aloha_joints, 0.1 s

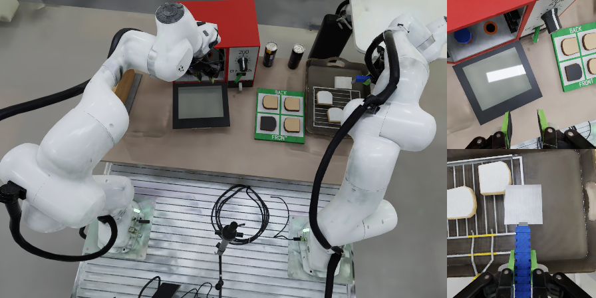R joints 20 29 -48 -93 41 99 -123, 617 -541 113, -1 37 -93, 100 -6 -3, 20. L joints 7 -25 -36 -122 -20 115 -14, 415 102 296, 18 -19 -97, -13 -98 17, 36. Camera -209 -9 1170, 39 3 -92, 11 -99 2
[0.115, -0.431, -0.622, -2.125, -0.357, 2.011, -0.248, 0.43, 0.342, 0.511, -0.842, -1.618, 0.711, 1.723, -2.155, 0.23]

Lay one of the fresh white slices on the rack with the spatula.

[0.087, -0.464, -0.540, -2.170, -0.405, 2.032, -0.087, 0.42, 0.279, 0.571, -0.793, -1.522, 0.774, 1.665, -2.151, 0.00]
